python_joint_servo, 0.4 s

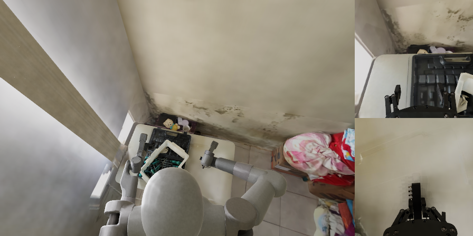R joints 49 44 -93 -97 132 -5 -65, 361 -199 34, 21 -11 -97, -45 -89 1, 15. L joints 12 12 4 -106 -7 37 -4, 472 221 140, 82 -11 -56, -15 -99 -2, 70. Camera 26 -4 1269, 49 1 -87, 1 -100 -1
right.servo_j([0.858, 0.773, -1.620, -1.691, 2.311, -0.092, -1.127])
right.gripper.move(0.015)
left.servo_j([0.209, 0.206, 0.071, -1.848, -0.125, 0.643, -0.069])
left.gripper.move(0.070)

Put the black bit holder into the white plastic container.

right.servo_j([0.869, 0.821, -1.554, -1.782, 2.315, -0.072, -1.198])
right.gripper.move(0.000)
